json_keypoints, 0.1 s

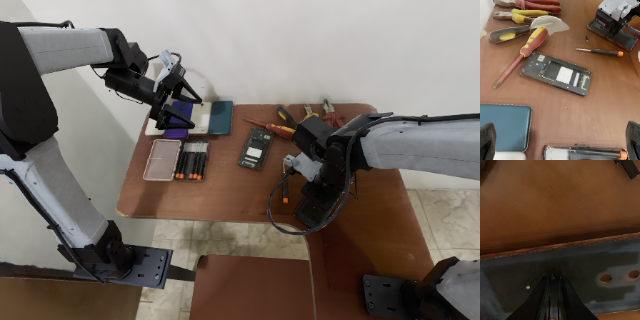R 192 -133 19, -1 -1 -100, 75 -66 0, 9. L 349 191 142, -2 -86 -52, -98 -7 16, 97. Camera -17 7 542, 50 11 -86, 11 -99 -6
{"right": {"points": [193.1, -131.3, 139.2, 180.7, -123.3, 19.2, 202.6, -142.5, 19.2]}, "left": {"points": [351.2, 294.0, 204.1, 290.9, 187.1, 151.6, 406.2, 195.3, 132.8]}}

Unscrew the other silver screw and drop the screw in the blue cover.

{"right": {"points": [193.5, -131.0, 146.3, 178.7, -120.2, 26.3, 206.1, -144.3, 26.3]}, "left": {"points": [350.9, 293.6, 202.5, 289.4, 187.0, 150.1, 405.6, 195.4, 130.1]}}
